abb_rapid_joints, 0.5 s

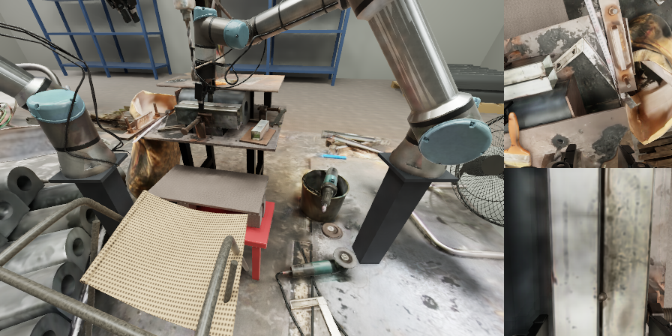R joints 149 -50 69 -116 -88 -18, 277 194 117, 3 14 -99, -98 22 0, 87. L joints 41 -127 109 -93 -82 -20, 326 428 413, 33 -17 -93, 46 89 0, 40. Camera -560 -1 379, 82 0 -57, 0 -100 0
T_ROB_R: MoveAbsJ [149.2,-50.1,68.8,-116.2,-87.8,-18.2], vmax, fine, tool0;
T_ROB_R: g_MoveTo 87.2;
T_ROB_L: MoveAbsJ [41.4,-126.8,109.1,-92.7,-82.5,-19.8], vmax, fine, tool0;
T_ROB_L: g_MoveTo 40.1;

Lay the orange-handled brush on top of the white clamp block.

T_ROB_R: MoveAbsJ [146.2,-68.2,86.0,-119.5,-86.5,-18.7], vmax, fine, tool0;
T_ROB_R: g_MoveTo 87.6;
T_ROB_L: g_MoveTo 39.8;
